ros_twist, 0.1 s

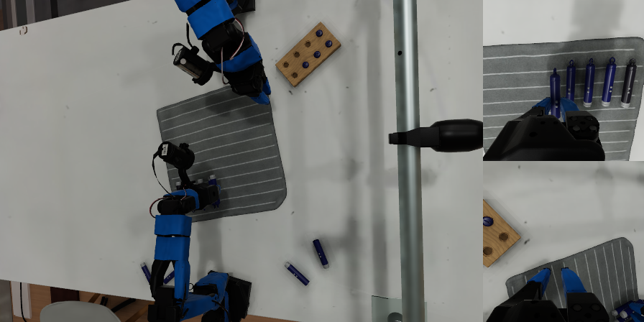R -100 -96 90, -20 41 -89, 1 91 41, 14. L 32 85 44, 1 -5 -100, 98 18 0, 11. Camera -263 -25 665, 34 7 -94, -94 -1 -34

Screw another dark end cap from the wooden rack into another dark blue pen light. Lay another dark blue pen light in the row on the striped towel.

right_twist: {linear: {x: -0.015, y: -0.023, z: -0.006}, angular: {x: -0.06, y: -0.15, z: 0.32}}
right_gripper: {position: 0.014}
left_twist: {linear: {x: 0.003, y: 0.007, z: -0.043}, angular: {x: -0.04, y: 0.00, z: 0.03}}
left_gripper: {position: 0.000}
